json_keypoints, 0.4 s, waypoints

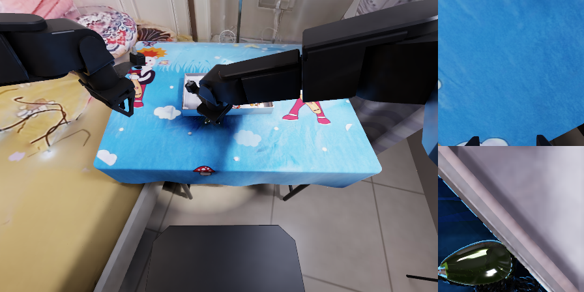R 579 30 14, 15 0 -99, 79 -61 12, 31. L 523 262 123, 1 0 -100, -57 -82 0, 29. Base. Camera 217 26 469, 50 -1 -87, -1 -100 0
{"right": {"points": [560.9, 29.6, 133.1, 559.1, 45.2, 11.4, 599.0, 14.3, 17.5]}, "left": {"points": [522.3, 262.3, 243.4, 509.1, 242.1, 123.4, 536.8, 282.1, 123.5]}, "base": [0.0, 0.0, 0.000]}

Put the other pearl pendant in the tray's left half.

{"right": {"points": [561.0, 29.6, 133.1, 561.7, 43.1, 11.8, 596.4, 16.3, 17.1]}, "left": {"points": [522.6, 262.3, 243.3, 508.8, 241.5, 123.3, 537.2, 282.9, 123.4]}, "base": [0.0, 0.0, 0.001]}
